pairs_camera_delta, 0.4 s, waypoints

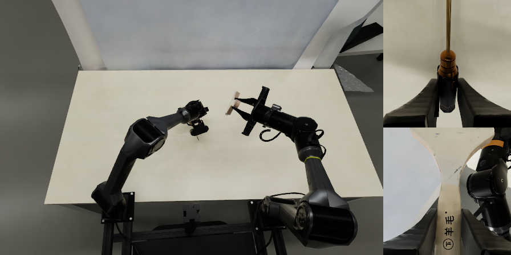R 156 -77 761, -71 -40 58, -38 91 16, 23. L -12 -48 1069, -13 9 99, -93 33 -16, 19. Camera 953, 2 -46 -89

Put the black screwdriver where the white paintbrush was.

R: position x=-1 y=+2 z=-5 rotation rx=-0.1 ry=-5.1 rz=+4.0 grip=-23 | L: position x=+0 y=+0 z=+8 rotation rx=+0.5 ry=+2.4 rz=+10.7 grip=-19
